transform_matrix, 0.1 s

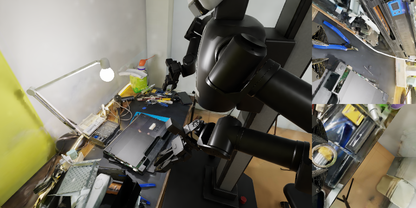R 296 -373 50, 23 -38 -90, -85 -52 0, 47. L 190 303 100, 63 35 -69, 36 -92 -14, 22. Camera 85 662 717, 23 -76 -61, -96 -29 0
right matrix: 0.472 -0.851 0.229 0.296 -0.763 -0.524 -0.378 -0.373 0.442 0.003 -0.897 0.050; gripper: 0.047
left matrix: 0.686 0.357 0.634 0.190 0.158 -0.924 0.349 0.303 0.710 -0.139 -0.690 0.100; gripper: 0.022

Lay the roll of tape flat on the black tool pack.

right matrix: 0.473 -0.851 0.229 0.296 -0.763 -0.525 -0.378 -0.373 0.442 0.004 -0.897 0.042; gripper: 0.002
left matrix: 0.686 0.358 0.634 0.190 0.159 -0.924 0.349 0.303 0.710 -0.139 -0.690 0.100; gripper: 0.023
